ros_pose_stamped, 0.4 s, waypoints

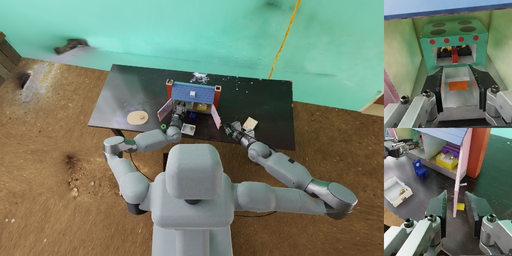R 455 -201 191, 78 38 -50, 44 -90 0, 23. L 692 66 70, 95 -15 -28, -16 -99 -1, 27. Camera -142 7 1274, 47 -1 -88, 0 -100 1
right_pose: {position: {x: 0.4554, y: -0.2007, z: 0.1909}, orientation: {x: -0.845, y: -0.194, z: -0.485, w: 0.113}}
right_gripper: {position: 0.0235}
left_pose: {position: {x: 0.6918, y: 0.0656, z: 0.0698}, orientation: {x: 0.796, y: -0.068, z: 0.600, w: 0.044}}
left_gripper: {position: 0.0265}

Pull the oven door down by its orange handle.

right_pose: {position: {x: 0.4554, y: -0.2006, z: 0.1910}, orientation: {x: -0.845, y: -0.194, z: -0.485, w: 0.113}}
right_gripper: {position: 0.0236}
left_pose: {position: {x: 0.6933, y: 0.0651, z: 0.0601}, orientation: {x: 0.793, y: -0.064, z: 0.604, w: 0.046}}
left_gripper: {position: 0.0259}
